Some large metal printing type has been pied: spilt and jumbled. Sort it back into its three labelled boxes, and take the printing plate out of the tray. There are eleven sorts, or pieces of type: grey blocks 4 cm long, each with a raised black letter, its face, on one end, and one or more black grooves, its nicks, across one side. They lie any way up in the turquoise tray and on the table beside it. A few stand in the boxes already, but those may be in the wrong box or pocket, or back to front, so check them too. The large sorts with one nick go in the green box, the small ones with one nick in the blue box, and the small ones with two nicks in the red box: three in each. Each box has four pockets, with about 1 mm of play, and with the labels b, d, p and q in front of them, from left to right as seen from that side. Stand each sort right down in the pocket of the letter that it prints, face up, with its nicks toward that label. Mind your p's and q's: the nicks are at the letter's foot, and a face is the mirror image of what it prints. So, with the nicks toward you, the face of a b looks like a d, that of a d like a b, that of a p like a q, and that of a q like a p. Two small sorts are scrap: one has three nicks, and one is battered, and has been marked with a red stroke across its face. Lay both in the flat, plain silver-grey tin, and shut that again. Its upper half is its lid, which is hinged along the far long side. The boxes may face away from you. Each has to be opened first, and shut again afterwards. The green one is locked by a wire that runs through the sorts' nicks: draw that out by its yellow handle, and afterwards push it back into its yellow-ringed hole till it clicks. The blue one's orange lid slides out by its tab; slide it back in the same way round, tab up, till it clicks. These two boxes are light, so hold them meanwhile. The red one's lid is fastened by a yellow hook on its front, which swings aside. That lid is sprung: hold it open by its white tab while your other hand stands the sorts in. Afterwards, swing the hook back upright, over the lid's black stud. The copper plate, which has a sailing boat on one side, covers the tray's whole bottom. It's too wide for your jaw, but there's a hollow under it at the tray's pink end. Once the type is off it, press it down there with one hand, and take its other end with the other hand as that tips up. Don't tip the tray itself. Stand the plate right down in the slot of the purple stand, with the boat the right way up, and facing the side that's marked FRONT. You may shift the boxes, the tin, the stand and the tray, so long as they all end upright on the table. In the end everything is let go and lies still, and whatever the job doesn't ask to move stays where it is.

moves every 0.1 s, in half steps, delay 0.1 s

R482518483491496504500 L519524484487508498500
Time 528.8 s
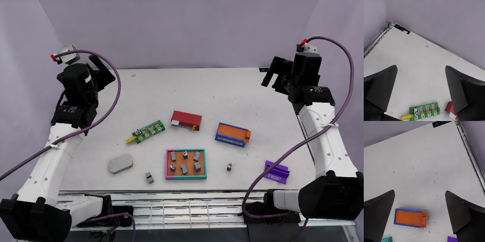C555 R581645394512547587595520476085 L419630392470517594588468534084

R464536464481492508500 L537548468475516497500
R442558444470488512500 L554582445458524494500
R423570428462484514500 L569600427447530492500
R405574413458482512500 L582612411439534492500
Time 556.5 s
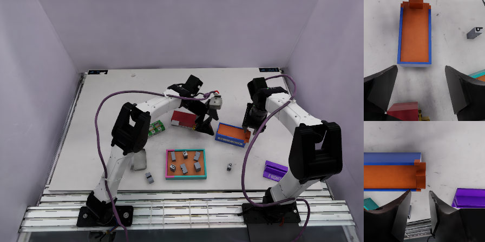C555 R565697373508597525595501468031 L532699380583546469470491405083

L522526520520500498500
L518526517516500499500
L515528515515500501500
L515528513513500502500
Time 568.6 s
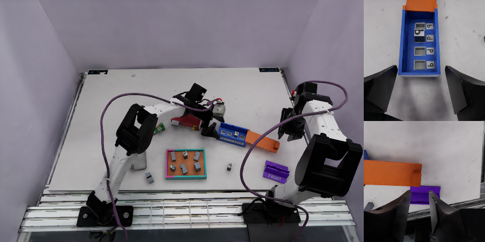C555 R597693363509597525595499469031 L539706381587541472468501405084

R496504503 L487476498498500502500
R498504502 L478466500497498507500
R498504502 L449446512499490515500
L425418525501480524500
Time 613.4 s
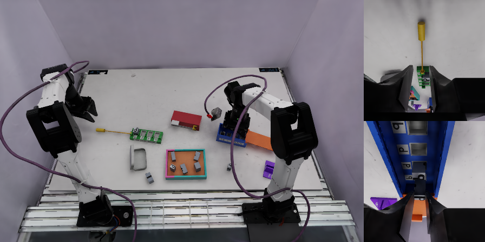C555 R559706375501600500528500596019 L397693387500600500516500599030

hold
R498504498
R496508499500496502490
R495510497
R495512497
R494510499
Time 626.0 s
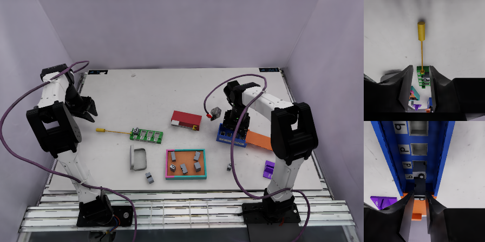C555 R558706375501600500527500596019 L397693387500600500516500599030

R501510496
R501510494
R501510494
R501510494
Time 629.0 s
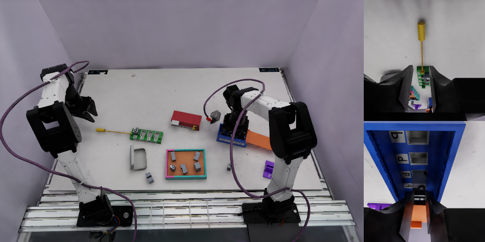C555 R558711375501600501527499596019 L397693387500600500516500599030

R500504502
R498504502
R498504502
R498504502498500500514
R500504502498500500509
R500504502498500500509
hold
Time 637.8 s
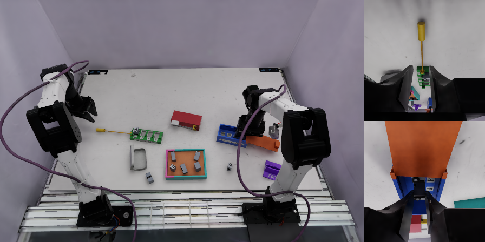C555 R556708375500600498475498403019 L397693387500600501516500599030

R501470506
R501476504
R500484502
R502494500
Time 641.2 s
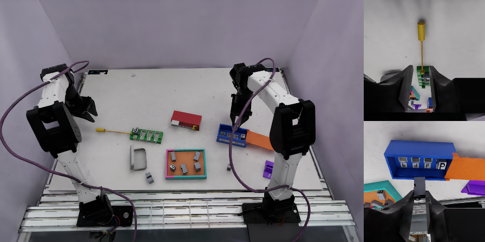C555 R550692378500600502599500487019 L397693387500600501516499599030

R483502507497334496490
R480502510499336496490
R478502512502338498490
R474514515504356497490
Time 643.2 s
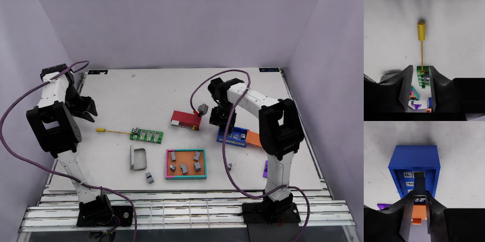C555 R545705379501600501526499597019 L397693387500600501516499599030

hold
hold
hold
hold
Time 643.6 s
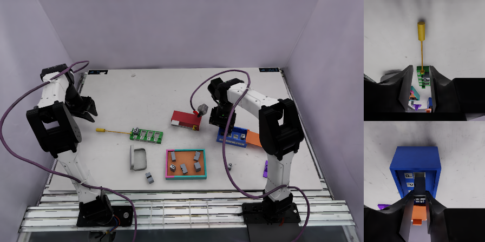C555 R545705378500600500526500597019 L397693387500600501516499599030

R500504500
R500508502
R500512500502500498490
R500516500
R500512500
R499506504
R499500506
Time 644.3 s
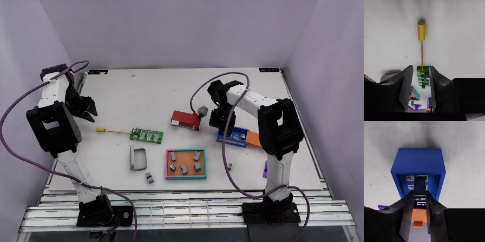C555 R545707378500600499525500597019 L397693387500600501516499599030

R499500506
hold
hold
hold
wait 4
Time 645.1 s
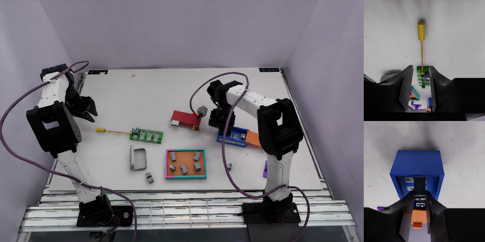C555 R544707378500600500525500597019 L397693387500600501516499599030

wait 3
R502498502500502502490
R502500502501502504490
R502502502
R502506500
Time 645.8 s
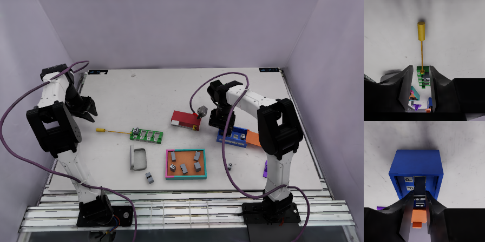C555 R544707378500600501525499597019 L397693387500600501516499599030

R502510498
R503512493
R503512493
R500514492
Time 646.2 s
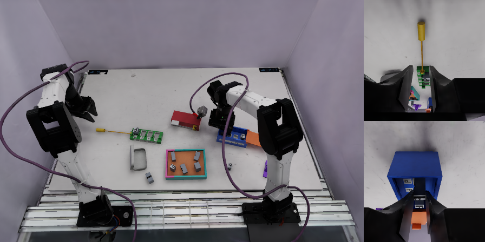C555 R544708379500600502525498597019 L397693387500600501516499599030

R500518492
R501522494
R503524495
R504526497
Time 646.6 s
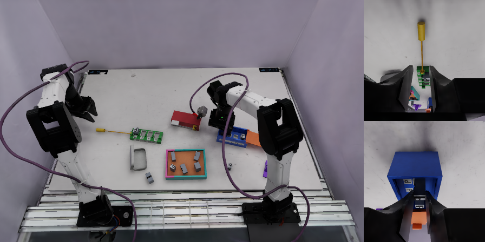C555 R544708379500600502526498597019 L397693387500600501516499599030

R504526497
R506526499
R504526497
R504526497
R504526497
R504524497
R504524497
R506524499
R506526497
R504526497
R502514500
R502502502500500502490
R504498497498500500490
R502496491496500499490
R502484491
R500474492
R502466498496500503490
R503458504
R503466504
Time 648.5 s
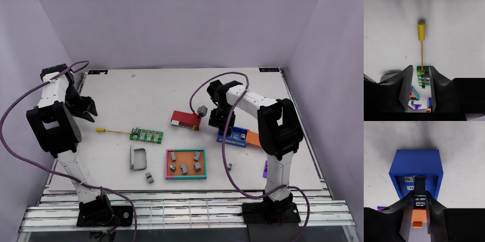C555 R544706378501600501526499597019 L397693387500600501516499599030

R504474501
R504482497
R504482497
R502484500
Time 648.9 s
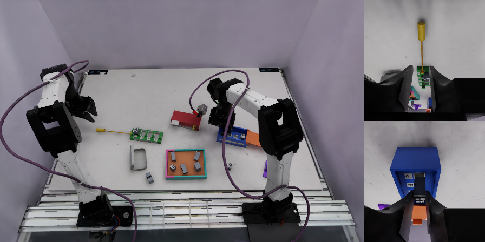C555 R544705379501600501526499597019 L397693387500600501516499599030

R502484502
R500484502
R500486502
R502490502
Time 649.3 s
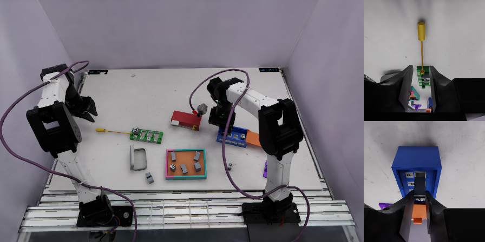C555 R544704378500600500526500597019 L397693387500600501516499599030

R502494502
R502494502
R500494502
R498494502
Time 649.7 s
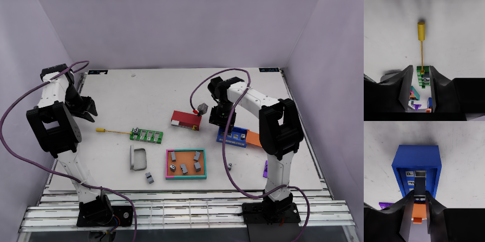C555 R544703378500600500526501597019 L397693387500600501516499599030

R498494502
R498494500
R498494502
R498496500
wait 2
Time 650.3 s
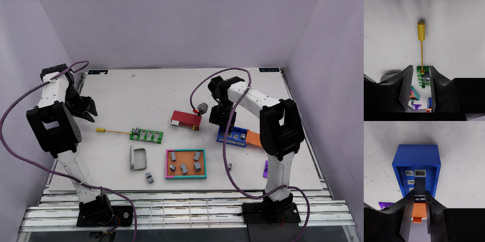C555 R544702378499600500525500597019 L397693387500600501516499599030

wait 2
R502510498
R501516496
R503520493497500496490
R503522493
R501524494
R501526496499500496490
R501530496
R503534493
R503530493
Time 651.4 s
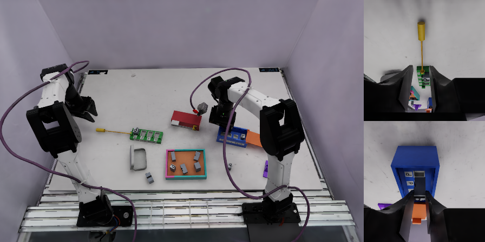C555 R544703379499600501525499597019 L397693387500600501516499599030

R503526493
R503524495
R503524493497502494490
R505524493497502494490
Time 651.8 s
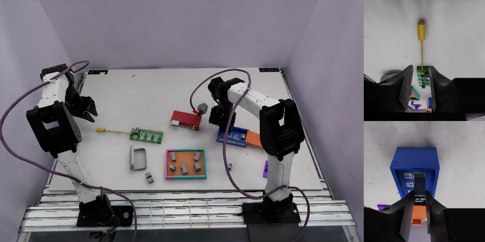C555 R544704379499600502525499597019 L397693387500600501516499599030

R505522493497502494490
R501518494
R499512496
R498510498
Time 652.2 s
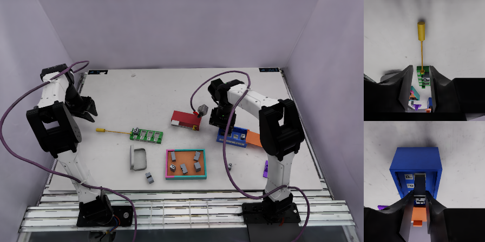C555 R544705378500600501526499597019 L397693387500600501516499599030

R500508498
R502508498
R502504500
hold
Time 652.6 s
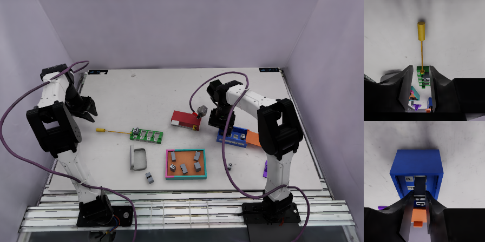C555 R544707378501600501526499596019 L397693387500600501516499599030

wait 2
R504502499498500502490
R508504500499500504490
R506508499
R504510499
R500508500
R498508500
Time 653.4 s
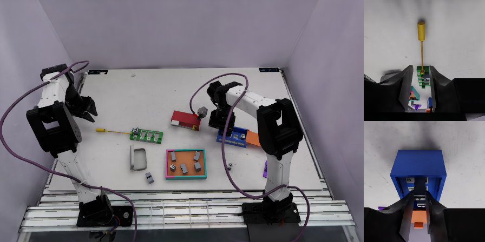C555 R545708377501600500526500596019 L397693387500600501516499599030

R498512500
R498514500
R498518500
R500522502
R501524504
R503526507
R503526507
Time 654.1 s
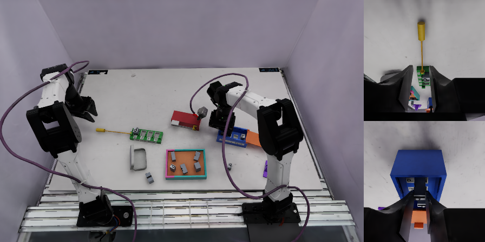C555 R545708377501600500526499596019 L397693387500600501516499599030

R503526507
R501526506
R501526506
R501526506
R501526506
R501526506
R501526506
R501526506
R501526506
R501518504
R502508500
R502502498498500500490
R501498496
R499486496
R502476498498498500490
R503468504
R504460511503500504490
R501462514503500506490
R502472512
R501476506
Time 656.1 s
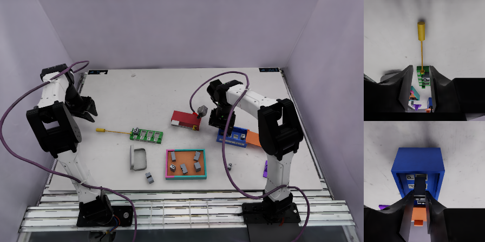C555 R544706378501600500526500596019 L397693387500600501516499599030

R502478508
R500478508
R500478508
R500480508
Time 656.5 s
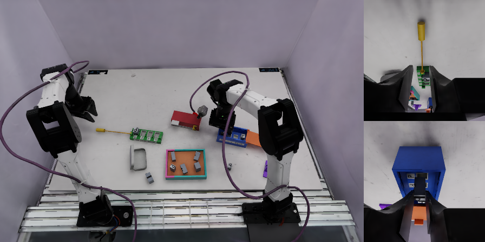C555 R545705377501600500526500597019 L397693387500600501516499599030

R501484506
R500488502
R498490500
R498492500
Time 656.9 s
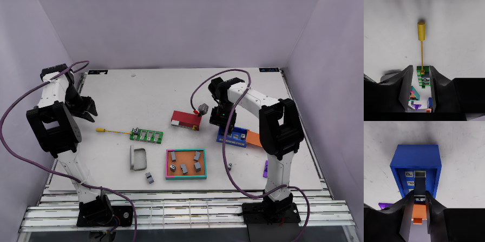C555 R545704378500600499526501597019 L397693387500600501516499599030

R496492501
R498492502
R498494502
hold
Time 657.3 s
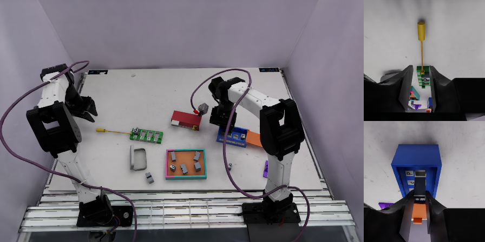C555 R545703378499600500526500597019 L397693387500600501516499599030

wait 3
R500508498
R500514498500500498490
R499520496497498496490
R501526494497498494490
R503528493497500494490
R501528496
R499530496499500494490
R501530494497500494490
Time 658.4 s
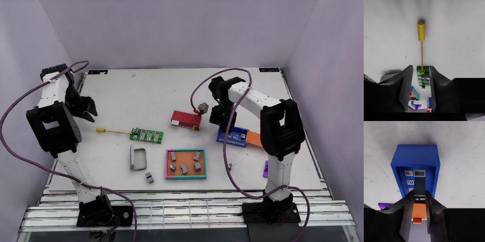C555 R545703379499600501526499597019 L397693387500600501516499599030

R501530494497498494490
R502530491497498494490
R502530489495498493490
R504530489495500493490
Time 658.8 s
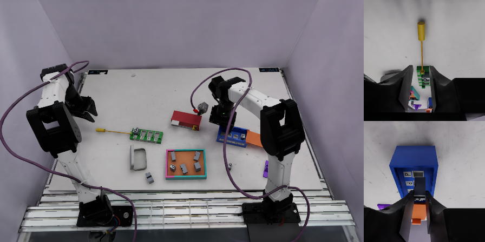C555 R544703379498600502526498597019 L397693387500600501516499599030

R504528489495500493490
R502528489495500495490
R502524491495500495490
R501518496
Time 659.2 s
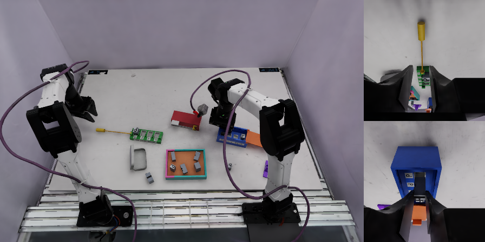C555 R544705378500600501525499597019 L397693387500600501516499599030

R502510500
hold
hold
hold
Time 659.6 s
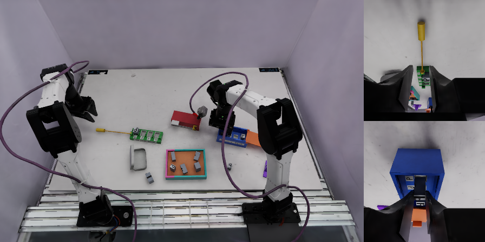C555 R545707378501600499525500597019 L397693387500600501516499599030

hold
R502500500500502502490
R504504501501504506490
R502508500501504506490
R502508500
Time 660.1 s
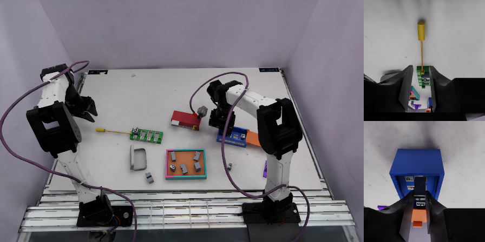C555 R545707378501600500525500597019 L397693387500600501516499599030

R498506498
R498508498
R496510499
R495512497501500506490
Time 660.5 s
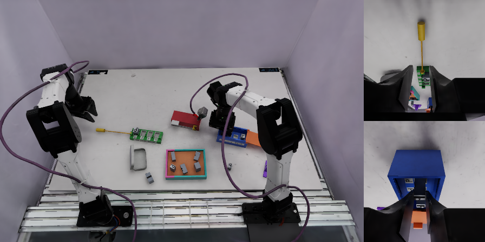C555 R545709378502600500526499597019 L397693387500600501516499599030

R496510499
R498510500
R498508502
R501506506
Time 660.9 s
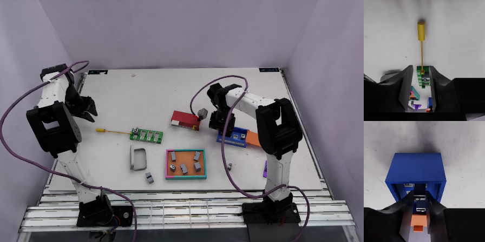C555 R545711378501600501526499597019 L397693387500600501516499599030

R501506504
R501504506
R499504504
R499504504
R499506504
R499506504
R498504502
R498504502
R496502503
